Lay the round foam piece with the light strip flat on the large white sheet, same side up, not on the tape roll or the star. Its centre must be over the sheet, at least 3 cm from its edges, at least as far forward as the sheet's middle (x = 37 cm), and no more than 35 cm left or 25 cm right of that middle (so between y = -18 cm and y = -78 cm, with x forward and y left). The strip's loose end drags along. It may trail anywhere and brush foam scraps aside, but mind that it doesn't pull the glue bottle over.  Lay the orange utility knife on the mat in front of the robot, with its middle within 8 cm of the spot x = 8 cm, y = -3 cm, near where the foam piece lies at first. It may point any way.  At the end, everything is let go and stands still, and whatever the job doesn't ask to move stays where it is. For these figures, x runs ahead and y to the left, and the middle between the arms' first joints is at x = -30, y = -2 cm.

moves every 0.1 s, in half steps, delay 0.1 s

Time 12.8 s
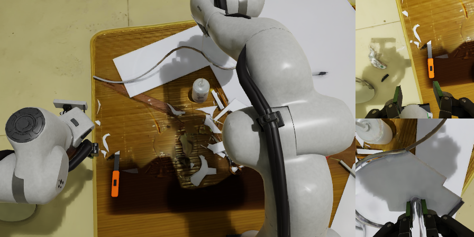C570 R539733409501600500442500581020e548635293 L432722302499600507600501501058e424622183

R525552548 L535566486482502499495
R518538537 L526544498490500499500
R508534529 L520540495490500499500
R504540526 L523550489488500499500
R514564533 L531568488482500499500
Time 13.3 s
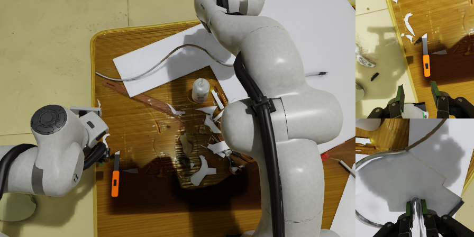C570 R544743417501600500441501581020e549645301 L438735298499600495600501501051e424615196

R512548529 L522548499490500497500
R505540520 L518542499492500498500
R501542514 L519550491492500500500
R505560516 L523564489490502499500
R505548516 L518548499
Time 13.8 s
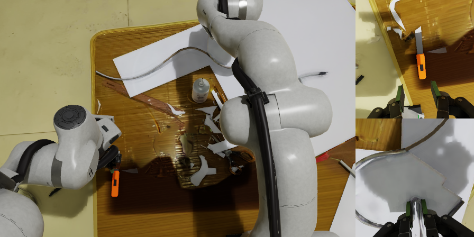C570 R547758422501600500441501581020e550655307 L443750296500599484600500500051e425610214

R501528512 L512532499
R498518506 L510528497
R500524504 L510530497
R500522506 L508524500
R500514506 L506516498
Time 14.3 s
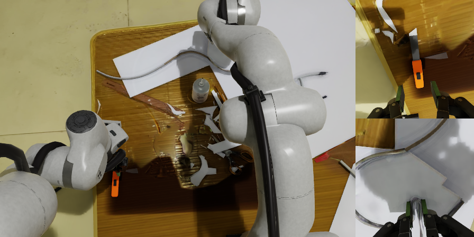C570 R548767424501600500441501581020e551662310 L446758295500599483600500499051e427609226

R498506504 L504510498
R498506504 L504512498
R498510504 L504514500
R498514504 L506516498
R498514504 L506516498
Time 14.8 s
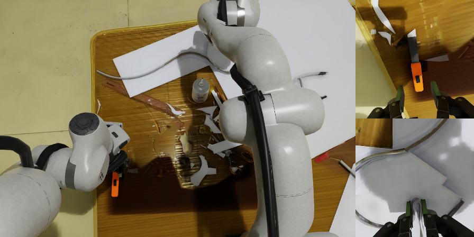C570 R548769424501600500441501581020e551664311 L447761295500599483600500499051e427609230

R498506504 L504510500
L502506500
hold
hold
hold
R498498500500498500527 L502520494498498500500
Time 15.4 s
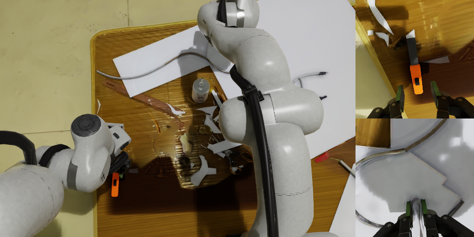C570 R548771425501600500441500581020e551665311 L447763295500599483600500499051e428609233

R500498500500498500527 L503542488
R500498500500500500526 L501548488
R500498498500500500517 L500536494
R500480498500500500509 L500520498
R502460496 L498518498
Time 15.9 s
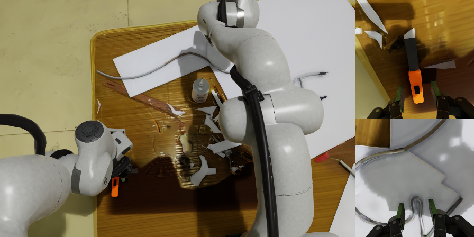C570 R547770425501600500440500580046e551665311 L448771292500598482600500500051e429610242

R508438493 L498512498500500500460
R515432487 L498504500500500500460
R513454489 L500498500502500500460
R519458485 L500498500502500500462
R527454484 L498498500500500502471
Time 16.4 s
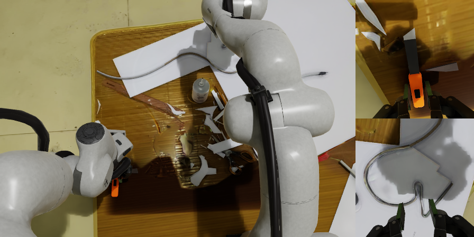C570 R550756424500600500440500580046e553656308 L448773292500599483600500501025e429611245

R535436478 L498498500500500502480
R523456481 L500498500500500500480
R525470482 L500498500500500500480
R531474482
R537460478
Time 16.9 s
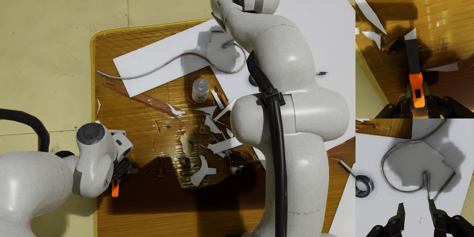C570 R557745420500600500440500580046e555648304 L448773292500599483600500501021e429611244

R519474485 L498484500
R502500494 L498472500
R496510500 L498474498
L504482498
R502496500 L508488502
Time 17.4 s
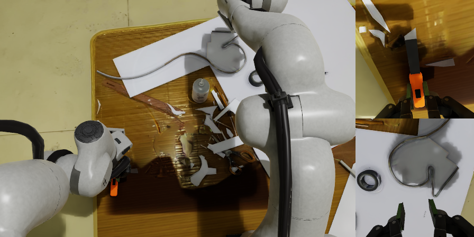C570 R560741418500600500440500580046e557644301 L447769292500599483600501501021e429610239

L510484505
L508482502
L508486500
L508486502
L508486504
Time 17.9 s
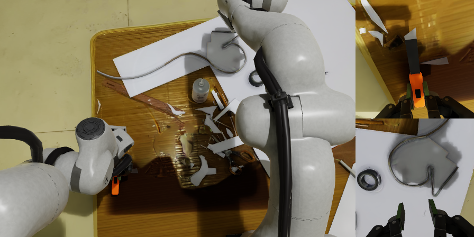C570 R560741418500600500440500580046e557644301 L449766293500599483600500501021e429609235

L504490502
L502496500
hold
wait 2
L525494516
L550490531
